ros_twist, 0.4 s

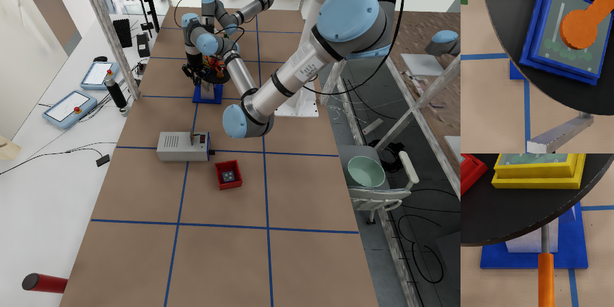R 544 -217 156, 2 45 -89, 100 -4 0, 14. L 567 122 237, 1 0 -100, -100 4 -1, 30. Camera 377 1107 1048, 1 -55 -83, -100 -3 1

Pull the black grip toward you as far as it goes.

right_twist: {linear: {x: 0.000, y: 0.000, z: 0.000}, angular: {x: 0.00, y: 0.00, z: 0.00}}
right_gripper: {position: 0.000}
left_twist: {linear: {x: -0.047, y: 0.002, z: 0.013}, angular: {x: 0.00, y: 0.00, z: 0.00}}
left_gripper: {position: 0.030}
